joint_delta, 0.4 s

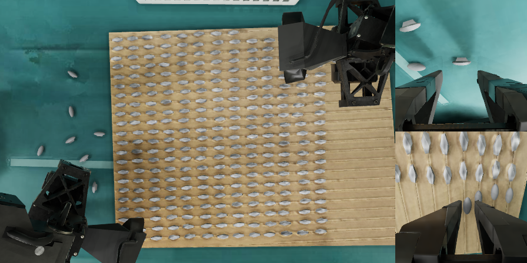R joints -24 3 37 -5 46 -24, 142 -188 37, 8 2 -100, 100 5 8, 6. L joints -21 6 39 0 65 0, -85 253 30, 12 32 -94, -93 36 0, 29. Camera -5 10 686, 5 3 -100, 1 -100 -3

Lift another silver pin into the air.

R499525501511492484496 L500533503508495492499
